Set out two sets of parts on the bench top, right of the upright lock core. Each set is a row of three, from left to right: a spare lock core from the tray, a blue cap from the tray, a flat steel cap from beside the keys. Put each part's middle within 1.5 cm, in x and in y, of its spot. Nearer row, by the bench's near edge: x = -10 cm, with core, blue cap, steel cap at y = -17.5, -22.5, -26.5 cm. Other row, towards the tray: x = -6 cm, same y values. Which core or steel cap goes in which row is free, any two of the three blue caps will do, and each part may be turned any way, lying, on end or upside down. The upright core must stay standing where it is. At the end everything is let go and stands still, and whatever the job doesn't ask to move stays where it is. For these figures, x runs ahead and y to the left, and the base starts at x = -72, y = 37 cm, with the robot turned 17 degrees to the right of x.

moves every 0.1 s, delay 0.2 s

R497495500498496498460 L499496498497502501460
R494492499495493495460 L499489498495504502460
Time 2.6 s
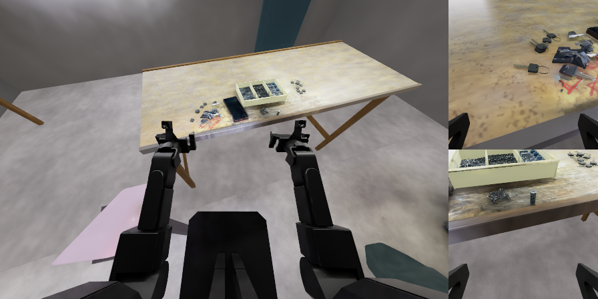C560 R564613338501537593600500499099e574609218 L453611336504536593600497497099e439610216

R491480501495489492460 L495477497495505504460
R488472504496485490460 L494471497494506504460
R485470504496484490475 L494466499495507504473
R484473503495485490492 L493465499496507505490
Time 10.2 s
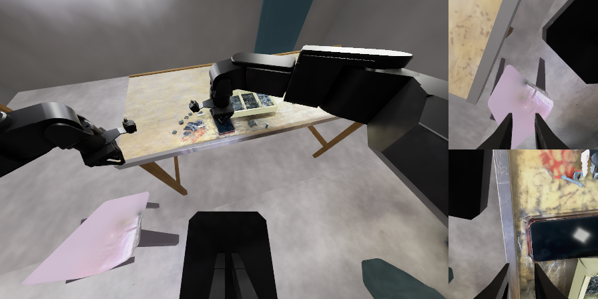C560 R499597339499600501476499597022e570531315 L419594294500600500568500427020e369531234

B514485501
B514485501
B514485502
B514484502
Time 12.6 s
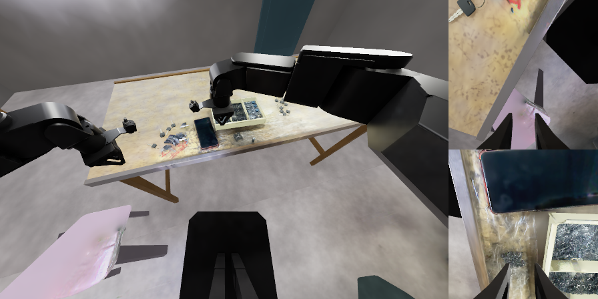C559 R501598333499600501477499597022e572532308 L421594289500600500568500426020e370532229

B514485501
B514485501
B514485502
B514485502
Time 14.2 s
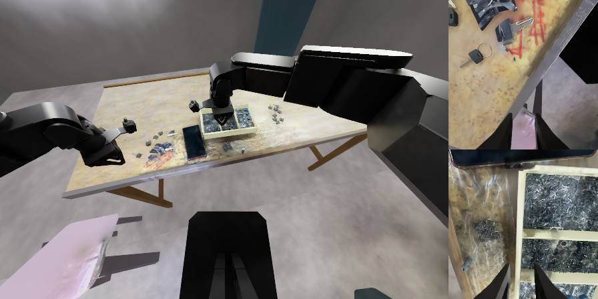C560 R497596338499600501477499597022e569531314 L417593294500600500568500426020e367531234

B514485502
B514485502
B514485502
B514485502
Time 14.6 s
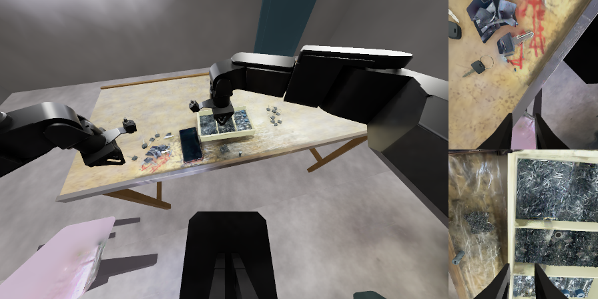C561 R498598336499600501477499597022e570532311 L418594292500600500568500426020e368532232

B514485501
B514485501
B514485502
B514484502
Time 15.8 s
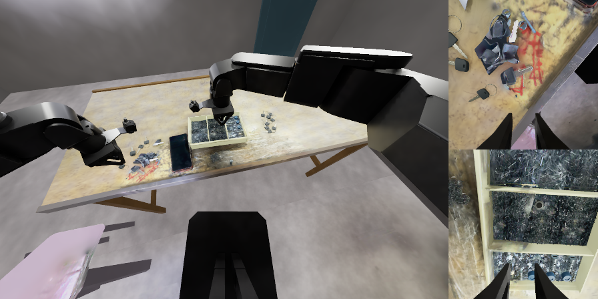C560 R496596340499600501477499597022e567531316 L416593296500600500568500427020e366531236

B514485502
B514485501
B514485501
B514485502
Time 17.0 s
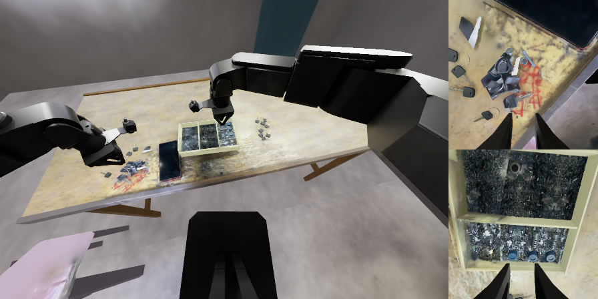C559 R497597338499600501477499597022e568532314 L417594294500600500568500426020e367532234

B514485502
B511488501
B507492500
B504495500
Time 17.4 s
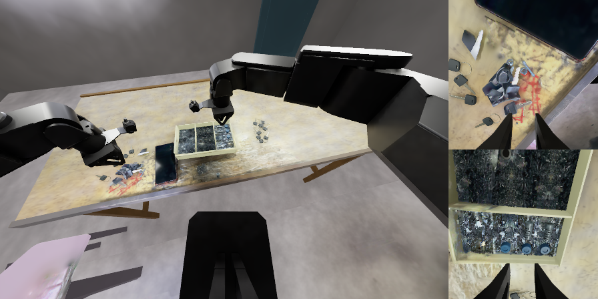C560 R496595337499600501478499597022e567529312 L416592293500600500567500426020e366529234

hold
hold
hold
hold
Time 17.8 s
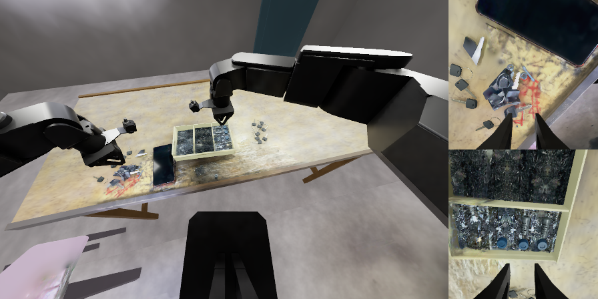C559 R497596337499600501477499597022e569531313 L417593293500600500568500427020e367530233

R495509500499504500500
R490516501499507500500
R491515500499505500500e487495502
R493513499499503500500e488489503
R500509504501503498500
R498507506501504500500
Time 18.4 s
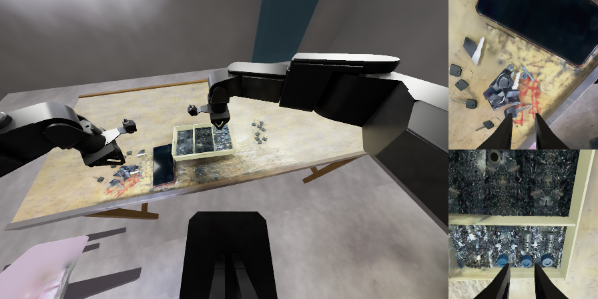C559 R495603336499600499484501599022e566532313 L417593293500600500568500427020e367530233

R497508503
R497509501500502500500e491493502
R498510500e491491502
R501505503501501498500
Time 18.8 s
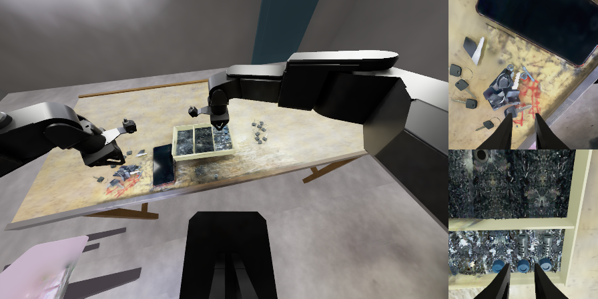C559 R494606337498600499488501599022e564531313 L417593293500600500568500427020e367530233

R498500506502503500500
R497501505
R497501503
R498500503
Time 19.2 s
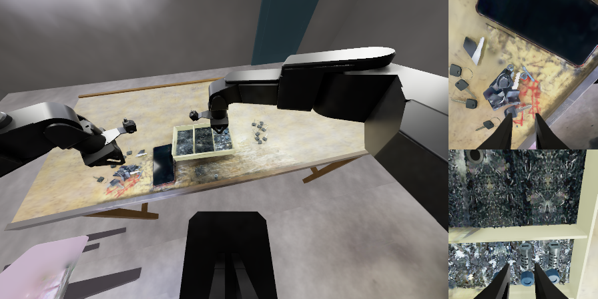C559 R495609336499600499490501599022e562531313 L417593293500600500568500427020e367530233

R498499502
R499499502
R499499502
R499499502
R499499502
R499499502
hold
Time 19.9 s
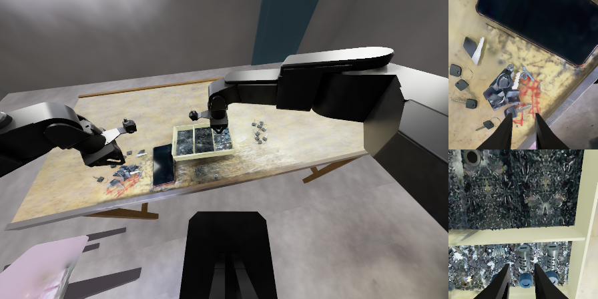C559 R494609337499600499490501600022e562531313 L417593293500600500568500427020e367530233

hold
hold
R499502501
R498503501
R499504501
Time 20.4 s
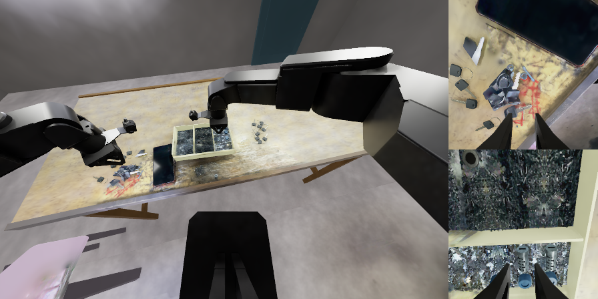C559 R494609337499600500491500600022e561531313 L417593293500600500568500427020e367530233

R500504500
R501505499
R500506498e496497501
R500507498e495497501
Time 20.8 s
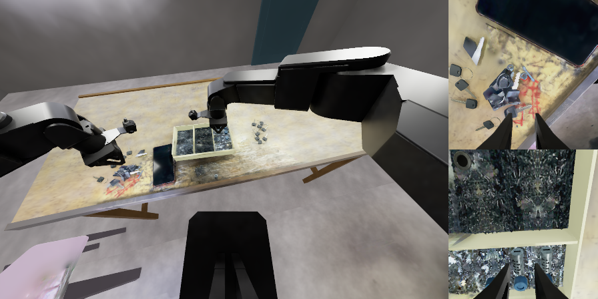C559 R493610338499600501491499600022e560531313 L417593293500600500568500427020e367530233

R501505498
R499500501
R500501501
R500502500
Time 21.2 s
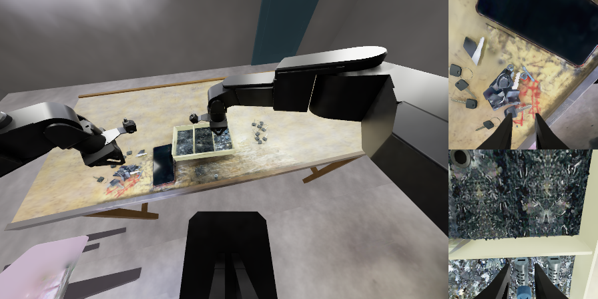C559 R494613337500600500490500599022e559531313 L417593293500600500568500427020e367530233

R499503500
R499504500
R500505499
R501506499
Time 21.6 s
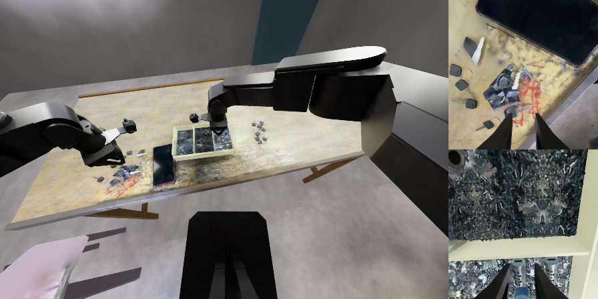C559 R494613338499600500491500600022e559531313 L417593293500600500568500427020e367530233

R501507498
R501507498
R501509497
R500500500500500500500
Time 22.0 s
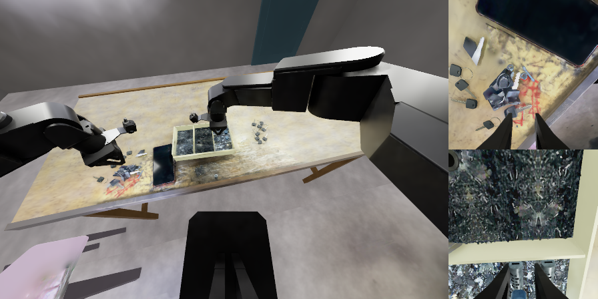C559 R493614339499600501491499600022e558531313 L417593293500600500568500427020e367530233

R500500500
hold
hold
R500501500500500500484
R500501500500500500484
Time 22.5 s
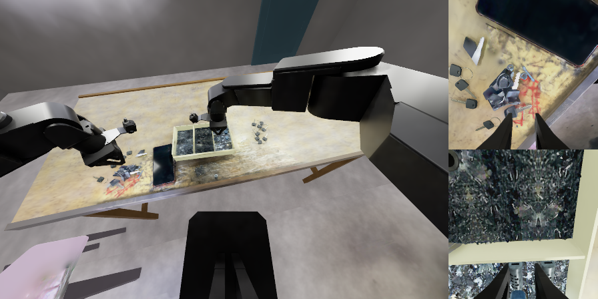C559 R493614339499600501490499599022e558531313 L417593293500600500568500427020e367530233

R501502500500501500494
R501502500
R501502500
hold
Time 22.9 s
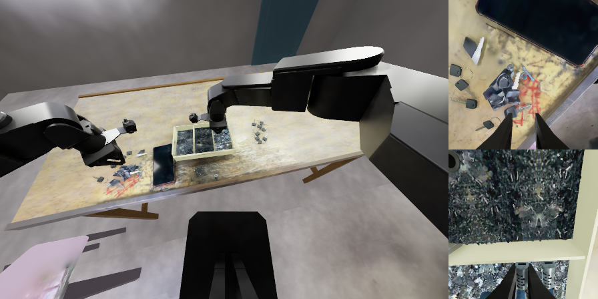C559 R493614339499600501490499599010e558531313 L417593293500600500568500427020e367530233

R501502500
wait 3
R501498500
R501495500
R500486499
R498477499
R503465488500497501500
R508454480501496502500
R512466470500494503500
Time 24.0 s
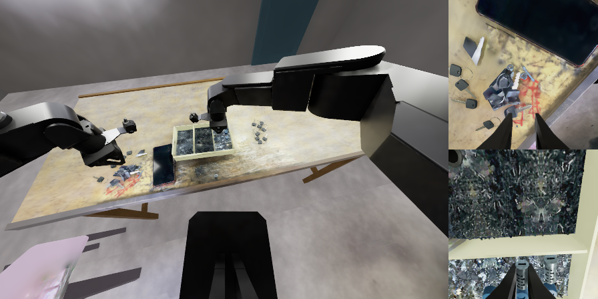C559 R494612338501600500491500600010e560530313 L417593293500600500568500427020e367530233

R512483463500493503500
R512494458499493502500
R513496457499493501500e520490497
R515497458499494500500e518489497
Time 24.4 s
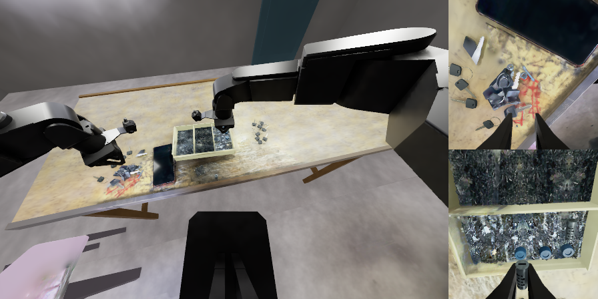C559 R500602329499600502488498599010e570525313 L417593293500600500568500427020e367530233

R519495459499493499500
R516501465499493501500
R515512469500493500500
R512517470499495500500
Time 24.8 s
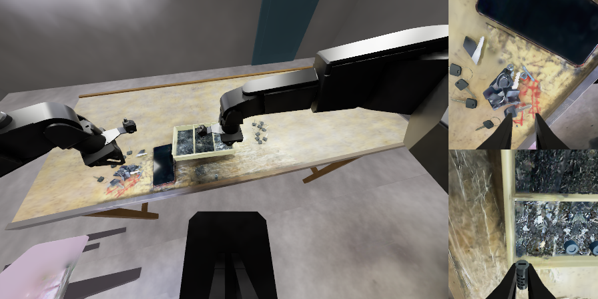C559 R505604316499600500484500599010e577524312 L417593293500600500568500427020e367530233

R507511476498496500500
R504509487498497500500e499500500
R501511496e496500501
R502512499
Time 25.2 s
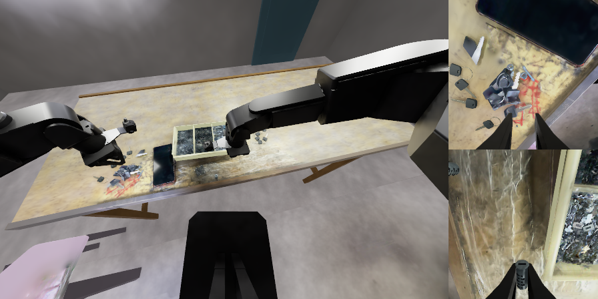C559 R510610307500600500478500598010e581528311 L417593293500600500568500427020e367530233

R499510500
R498510498
R499508498
R499505499
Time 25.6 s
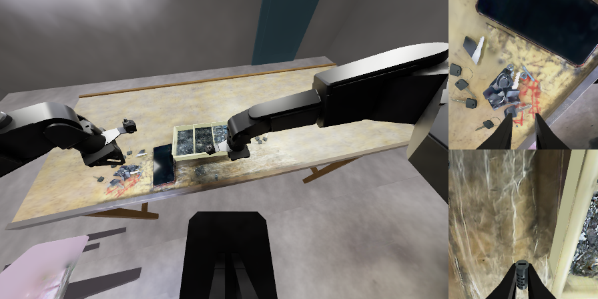C559 R510615307499600500478500597010e580530311 L417593293500600500568500427020e367530233

R499505499
R498506498
R498506498
R498502499
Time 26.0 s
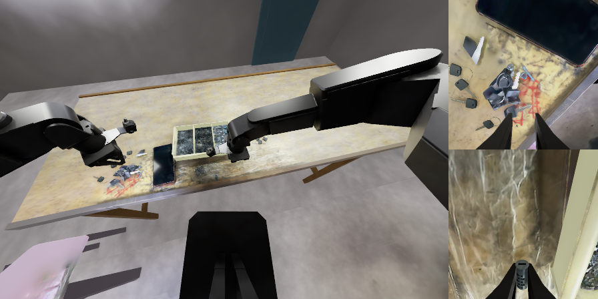C559 R511618307499600500478500598010e579532310 L417593293500600500568500427020e367530233

R498499499
R498498499
R498498499
R498498499
R498499499
R498499499
R498498499
R498499499500499500518
R498498499500499500518
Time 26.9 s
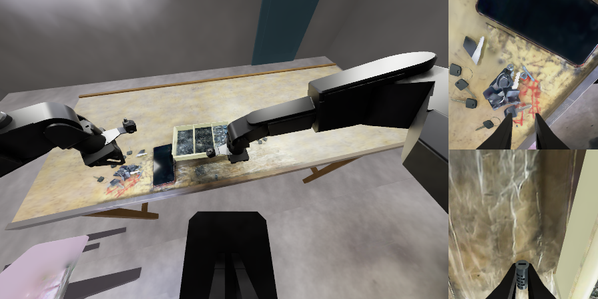C559 R511620307499600500478500598010e579533310 L417593293500600500568500427020e367530233

R498498498500499500512
R498499498
R498499498
R498499498
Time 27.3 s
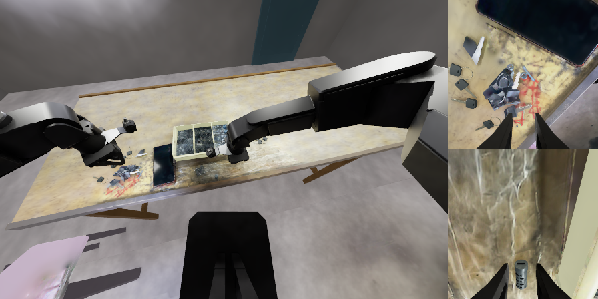C559 R511620307500600500477500597025e579533310 L417593293500600500568500427020e367530233

R498499498
R499495498
R499490498
R498480498
R498471499
R494456507501500502500
R490447514501502502500
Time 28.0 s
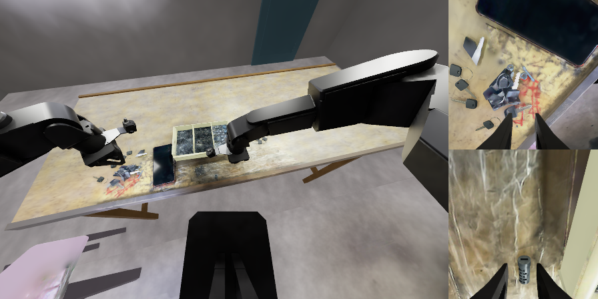C559 R511619306501600499478501598026e579532311 L417593293500600500568500427020e367530233

R487460526502503502500
R483479533502503502500
R483492534500504501500
R482493536501504501500
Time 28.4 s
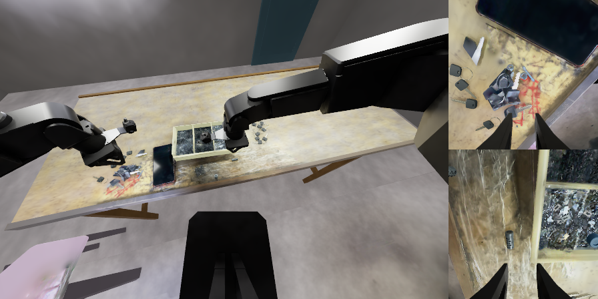C559 R508603312501600500480500598026e578522312 L417593293500600500568500427020e367530233

R482492539501505502500
R483492539501505501500
R482491541502506501500
R482491538501505501500
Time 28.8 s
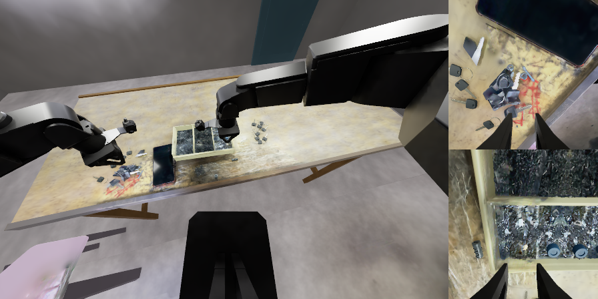C559 R503604322501600499483502599026e572522313 L417593293500600500568500427020e367530233

R484491535501505502500
R488491528502504502500
R493498519501503501500
R494504512
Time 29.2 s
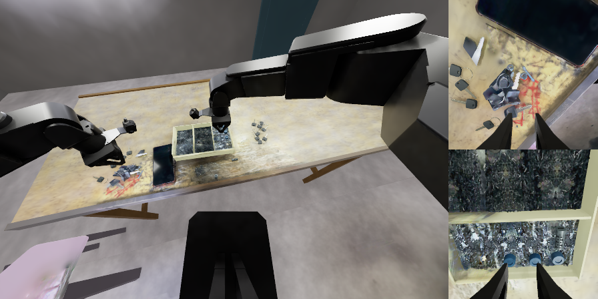C559 R496604336501600499488501599026e562522314 L417593293500600500568500427020e367530233

R494506509
R496508506
R497507505
R498505505
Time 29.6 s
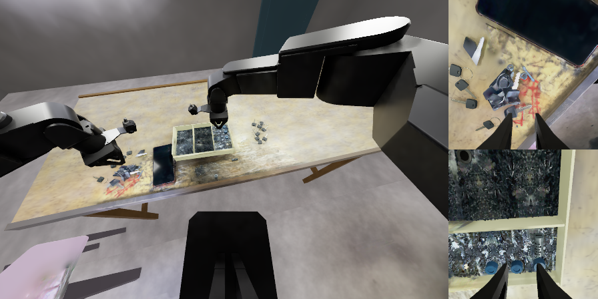C559 R494606340500600500490500600026e558523314 L417593293500600500568500427020e367530233

R499505504
R498506504500501500500
R498506504
R499503502
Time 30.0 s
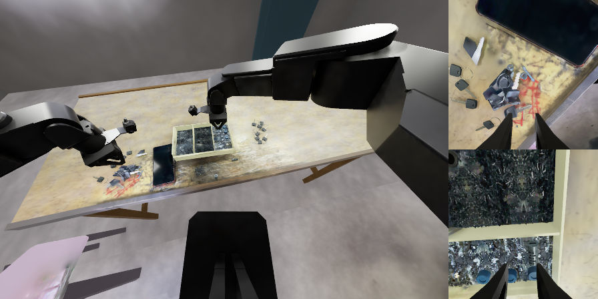C559 R493608342500600500491500600026e556525314 L417593293500600500568500427020e367530233

hold
hold
hold
hold
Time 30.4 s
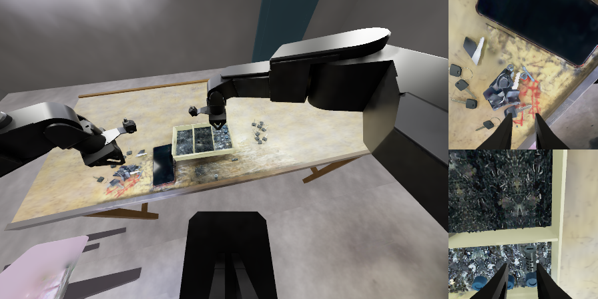C559 R493610343500600500492500600026e555526314 L417593293500600500568500427020e367530233

R499499503
R499500505
R499502507
R499504506
R499506503
R499507500
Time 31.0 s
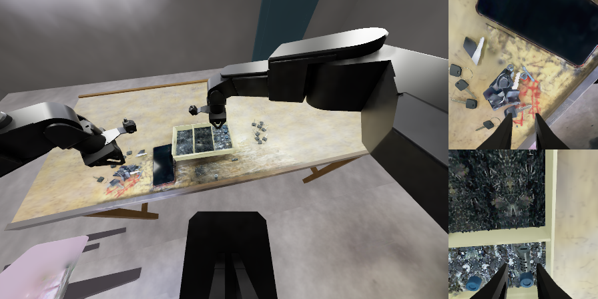C559 R493610345499600500491500600026e554526314 L417593293500600500568500427020e367530233

R499508499
R499508499
R499505499
R499502499
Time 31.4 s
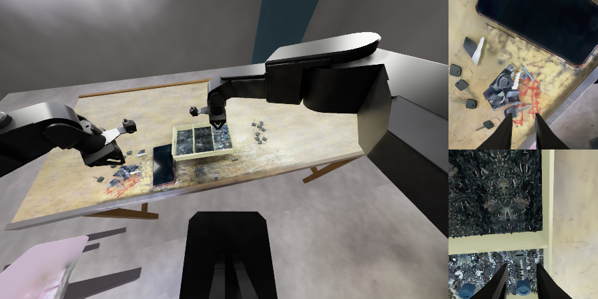C559 R493612345499600500491500600026e553527314 L417593293500600500568500427020e367530233

hold
hold
R499499499501500500480
R500499500501500500480
